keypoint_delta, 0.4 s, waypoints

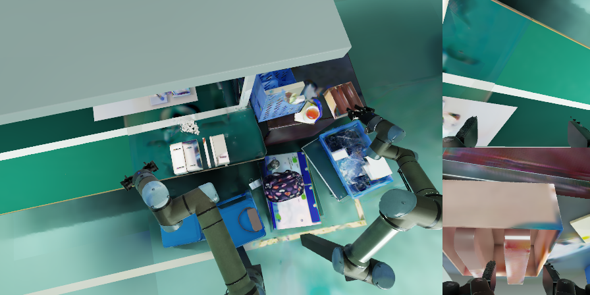R 769 1253 525, -25 64 73, -95 0 -32, 50. L -362 958 120, -53 77 35, -74 -22 -63, 88. Camera 1378, 0 97 22, 100 0 0

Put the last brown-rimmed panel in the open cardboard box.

R502492495503500501495499498 L500500500
